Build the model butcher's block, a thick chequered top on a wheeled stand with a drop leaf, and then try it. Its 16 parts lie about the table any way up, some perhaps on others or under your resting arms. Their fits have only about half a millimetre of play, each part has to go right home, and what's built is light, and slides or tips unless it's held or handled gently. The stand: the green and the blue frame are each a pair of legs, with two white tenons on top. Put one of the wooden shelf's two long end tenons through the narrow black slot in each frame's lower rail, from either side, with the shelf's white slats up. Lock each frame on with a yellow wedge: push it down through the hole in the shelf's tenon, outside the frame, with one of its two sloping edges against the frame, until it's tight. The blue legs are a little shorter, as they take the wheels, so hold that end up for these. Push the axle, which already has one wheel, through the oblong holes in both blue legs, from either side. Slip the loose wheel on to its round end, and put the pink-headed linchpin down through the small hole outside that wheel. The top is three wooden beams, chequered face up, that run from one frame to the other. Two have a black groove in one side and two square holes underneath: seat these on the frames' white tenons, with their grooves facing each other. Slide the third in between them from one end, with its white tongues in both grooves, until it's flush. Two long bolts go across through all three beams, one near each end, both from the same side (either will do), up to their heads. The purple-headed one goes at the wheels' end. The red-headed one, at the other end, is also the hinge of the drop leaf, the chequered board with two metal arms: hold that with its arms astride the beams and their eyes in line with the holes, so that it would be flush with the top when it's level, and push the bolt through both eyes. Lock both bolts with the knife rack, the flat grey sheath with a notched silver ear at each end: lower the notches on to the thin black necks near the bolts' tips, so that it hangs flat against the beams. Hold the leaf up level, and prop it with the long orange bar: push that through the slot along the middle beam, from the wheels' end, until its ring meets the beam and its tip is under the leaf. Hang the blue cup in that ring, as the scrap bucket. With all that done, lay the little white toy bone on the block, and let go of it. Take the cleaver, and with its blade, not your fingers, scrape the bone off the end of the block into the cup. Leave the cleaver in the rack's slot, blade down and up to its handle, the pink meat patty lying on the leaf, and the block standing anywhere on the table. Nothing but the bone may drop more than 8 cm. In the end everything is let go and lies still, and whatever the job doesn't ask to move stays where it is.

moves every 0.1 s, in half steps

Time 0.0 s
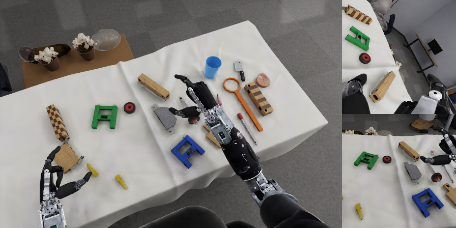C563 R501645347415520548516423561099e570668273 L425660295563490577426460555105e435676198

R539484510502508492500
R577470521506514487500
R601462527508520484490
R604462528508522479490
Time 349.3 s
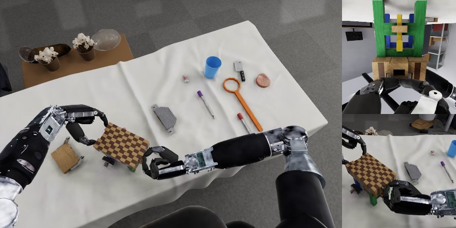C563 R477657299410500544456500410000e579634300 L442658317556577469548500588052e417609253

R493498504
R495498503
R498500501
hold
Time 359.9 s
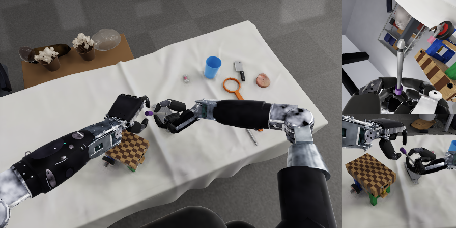C563 R485655333401487510485553417006e576619306 L479644328543580542515448584032e422597254

L503510503
L504510501
L502506501
L501504502500500500493
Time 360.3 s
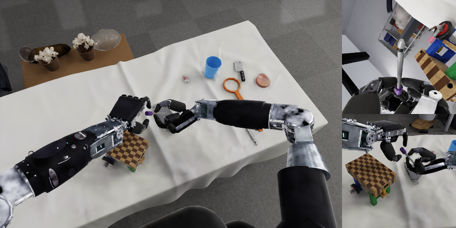C563 R485655333401487510485553417006e576619306 L480646328543580542515448584030e422598255

L501504502500500500493
L504504501500500500492
L504502501500500500494
L502502501500500500483
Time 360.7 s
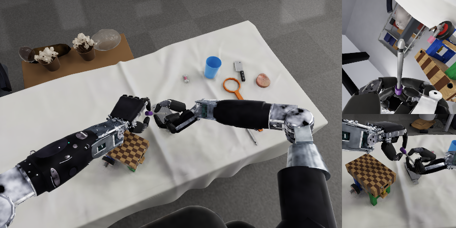C563 R485655333401487510485553417006e576619306 L480647328543580542515448584018e422598255

L500500500500500500486
L500500500500500500492
L500500500500500500492
L500500500500500500492
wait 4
R502500501500502500517
R502500501500500500517
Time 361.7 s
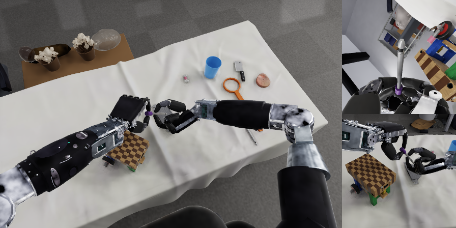C563 R485655333401487510484553417009e576619306 L480647328542580542515448584013e422598255

R500500500500500500507
hold
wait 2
R507494498
R515490498
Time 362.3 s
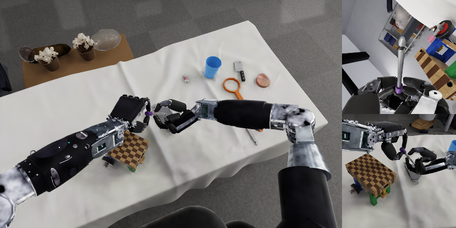C563 R485654333401487510485553417011e576618306 L480647328542580542515448584013e422598255

R530478498
R540470496
R544466497
R544464497
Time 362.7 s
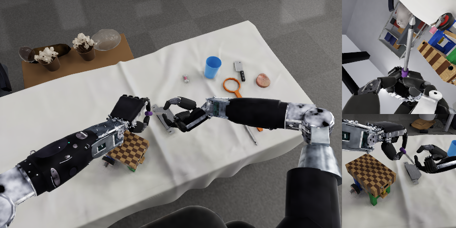C563 R494648332401487510485553417011e584613303 L480647328542580542515448584013e422598255

R525478498
R508492502
hold
hold
L480472480496508484492
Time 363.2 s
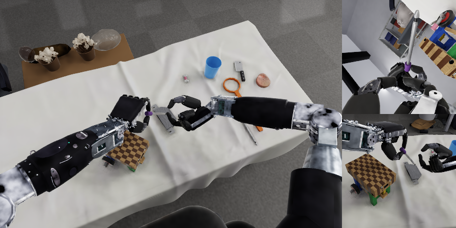C563 R496647332401487510484553417012e586612302 L480646327545579541515448584013e421598253

L459444458492516467493
L434446443495514455493
L429466433495514447493
L423486430499508442493
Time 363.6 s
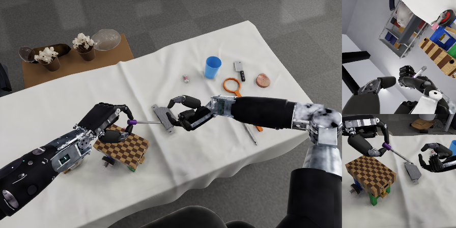C563 R496646332401487510484553417012e586612302 L470637317571564531510448585013e408599242

L422496428504500437493
R486506498484502498500 L421506423510488439493e443554404
R474510497469504494500 L423510424513478441493e455550405
R466514495461506490500 L423516422517470451493
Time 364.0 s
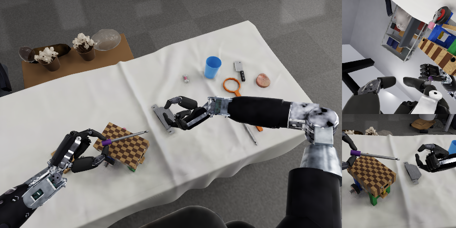C563 R492648332401492515484540410012e584613303 L452637299588518543474442577013e396609221

R468514498457508489500 L425520424519460460493
R468512496451506489500 L427522423518454472493
R466512497447508488500 L429528423515452483493
R466512497443510487496 L433536426511452497493e503574372
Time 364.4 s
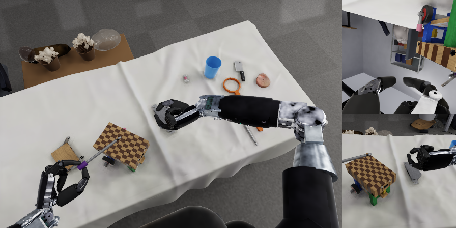C563 R486650331403509521479504402012e579615305 L439640285573495568443439556013e394615203

R466512495440508486500 L423550424507446504493e521592352
R468512496438508486500e466504512 L423576424505444514493e541606352
R468512498436510485500e464504509 L421600425501444521493e558610360
R468514498434510483500 L436606446497452520493e559602396
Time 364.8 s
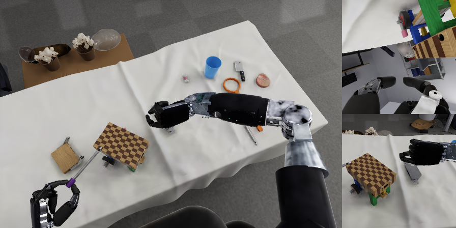C563 R479653331406530519470460413012e572617307 L429651275552496585436432536013e398631184

R466514495432510484500 L456598470494464515493e552586435
R466512497432510484500 L490560499495484503493
R468514498432512482500 L507528519
R468516498434512483500 L507512514e523542498
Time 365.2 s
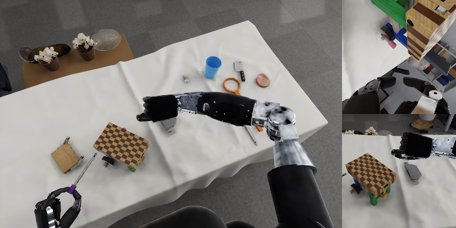C563 R472655330413548506456427447012e565621308 L426662275542500591436430530013e405643178

R466516495436510485500 L501502504e526534486
R466516495438510486500
R468516496438510486500
R468516496441510487496 Le521524489
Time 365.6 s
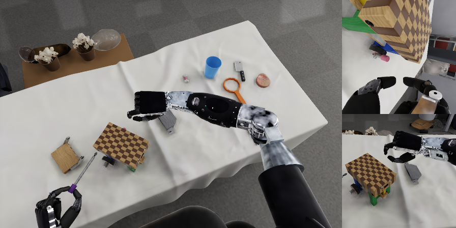C563 R465658330418556487445417490010e556626308 L426663275542501591436430530013e408648177

R468516496445508488500 Le531532485
R468516496450506487500
R468516496456506488500
R466512489463506492496 Le527528491
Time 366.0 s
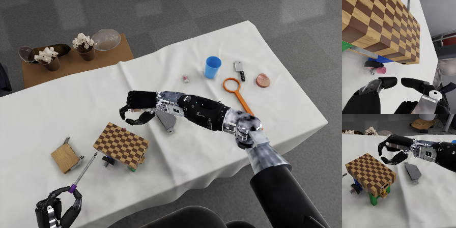C563 R459661329422555471438425523003e548630306 L426663275542500591436430530013e411651175

R467514483467504491500 Le534534488
R474512474483502495500
R480508468
R491506479e499496502
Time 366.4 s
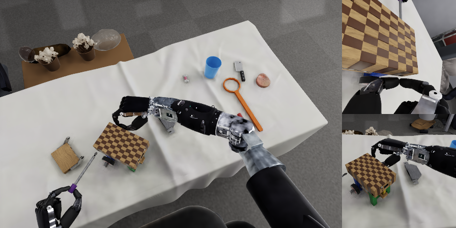C563 R454662324422553466437429532000e544632305 L426663275542500591435430530013e414653174

R498506491e498492501 Le518518494
Le516514496
hold
hold
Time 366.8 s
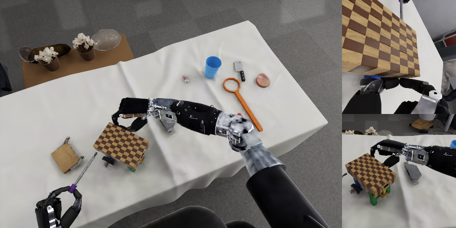C563 R454662324423554466437429532000e544632305 L426663275542500591435430530013e416655174

hold
hold
hold
hold
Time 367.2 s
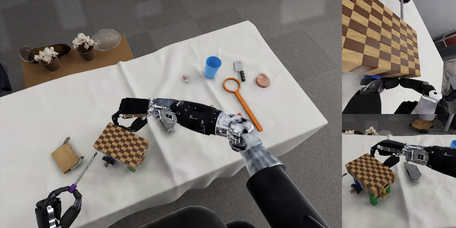C563 R454663324423554466437429532000e544632305 L426663275542500591435430530013e416655174

hold
L503500503501500502493
L507500506
L505500505
Le510510501
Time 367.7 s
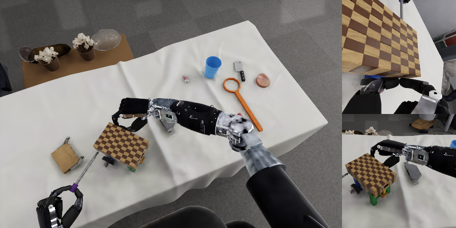C563 R454663324423554466437429532000e544632305 L427663275542500591436429530013e416656174

Le508508500
hold
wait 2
L501500504
L502500507
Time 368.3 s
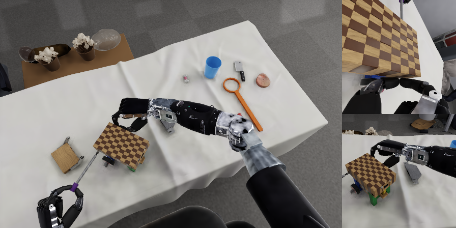C563 R454663324423554466437429532000e544632305 L427662276542500591436429530013e417657174

L504500509502498501493
L503502505e514514502
L503500505e514514502
L502500507
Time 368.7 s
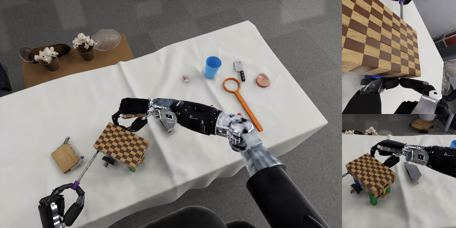C563 R454663324423554466437429532000e544632305 L428663277541499591436429529013e419659175

L504500509
L502500507
hold
hold
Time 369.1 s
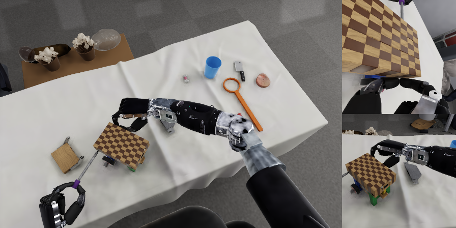C563 R454663324423554466437429532000e544632305 L428663278541499591436429528013e419660176

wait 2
L501498502
L503498505
L505498512
L509498519
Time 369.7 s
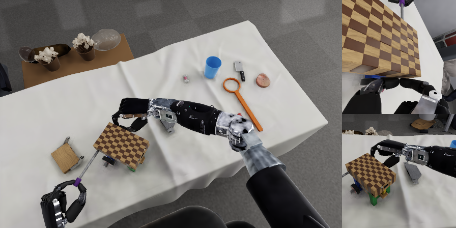C563 R454663324423554466437429532000e544632305 L429662280541499591436429529013e419661177

L511498521
L511498521
L511498521e511518520
L511500521e511518520
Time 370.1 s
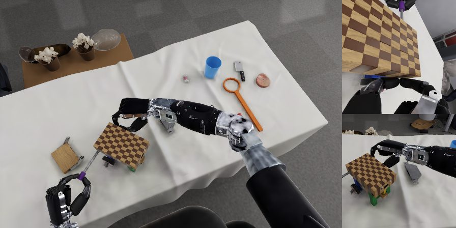C563 R454663324423554466437429532000e544632305 L431662284542500591436429529013e420663181

L505498512
L501498504
hold
hold
L502500507
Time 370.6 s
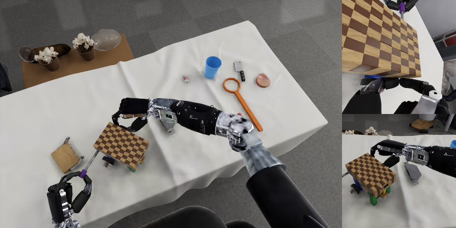C563 R454663324423554466437429532000e544632305 L432662286541499591436429529013e421665183

L505500514
L508500517
L508500517
L508500517
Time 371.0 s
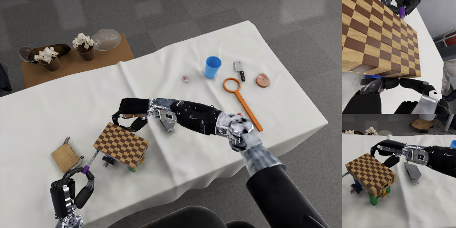C563 R454663324423554466437429532000e544632305 L433663288541499591436429528013e422666185

L508500517502500501493
L508500517
L508500517
L504500509
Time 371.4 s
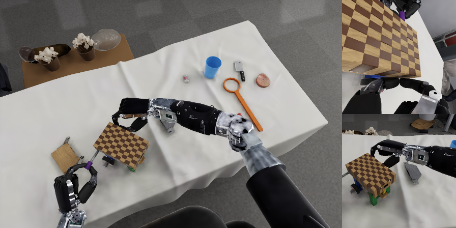C563 R454663324423554466437429532000e544632305 L435663292541499591436428528013e422667189

hold
hold
hold
L504500507
L506500516
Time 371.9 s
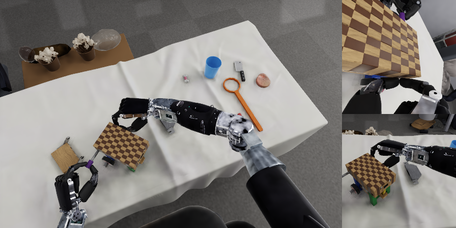C563 R454663324423554466437429532000e544632305 L435663293541499591436428528013e422668190

L507500519
L509500519
L509500519
L509500519
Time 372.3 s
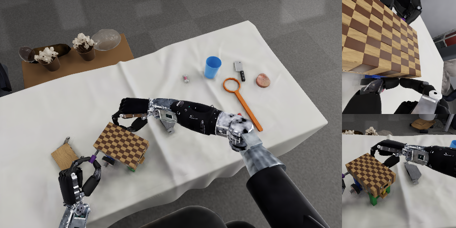C563 R454663324423554466437429532000e544632305 L437663297541499591436428528013e423669194

L509500519
L508500517
L508500517
L509500519
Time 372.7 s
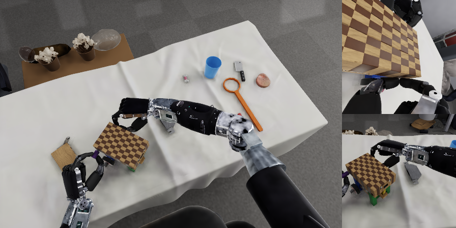C563 R454663324423554466437429532000e544632305 L439663300541499591436428528013e424670197

L505500512
hold
hold
hold
L502500501500500500516
